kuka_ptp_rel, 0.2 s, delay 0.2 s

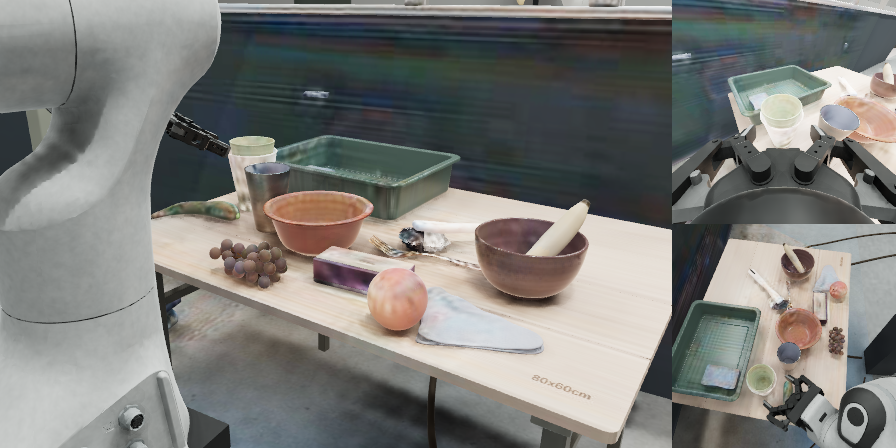R joints 75 35 -30 -115 -62 129 90, 536 318 123, 69 -53 -50, -60 -80 1, 85. Camera -266 -377 363, 81 47 -35, 50 -87 0

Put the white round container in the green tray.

PTP_REL {A1 -1.06, A2 1.86, A3 -0.36, A4 0.85, A5 -0.55, A6 1.56, A7 0.62}
